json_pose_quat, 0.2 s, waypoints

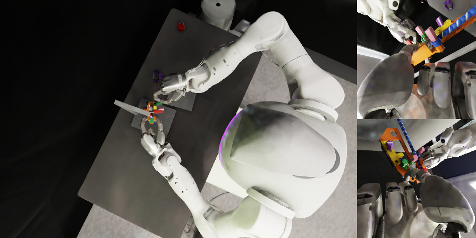R 500 -2 192, 25 77 -58, -97 15 -22, 0, tips -43 -84 191, -43 -87 190, -29 -70 100, -9 -76 95, 8 -85 85. L 490 86 185, 32 -93 -20, 94 33 -3, 32, tips -47 77 195, -46 119 195, -23 78 97, -4 79 90, 17 85 83. Camera 347 107 1089, 4 -9 -100, -90 -44 0
{"right": {"position": [0.500, -0.002, 0.192], "rotation": [0.401, -0.616, 0.642, 0.217], "gripper": 0.000, "thumb": [-0.043, -0.084, 0.191], "index": [-0.043, -0.087, 0.190], "middle": [-0.029, -0.070, 0.100], "ring": [-0.009, -0.076, 0.095], "little": [0.008, -0.085, 0.085]}, "left": {"position": [0.490, 0.086, 0.185], "rotation": [0.511, 0.439, 0.637, -0.374], "gripper": 0.032, "thumb": [-0.047, 0.077, 0.195], "index": [-0.046, 0.119, 0.195], "middle": [-0.023, 0.078, 0.097], "ring": [-0.004, 0.079, 0.090], "little": [0.017, 0.085, 0.083]}}

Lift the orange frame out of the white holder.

{"right": {"position": [0.501, -0.001, 0.191]}, "left": {"gripper": 0.000}}
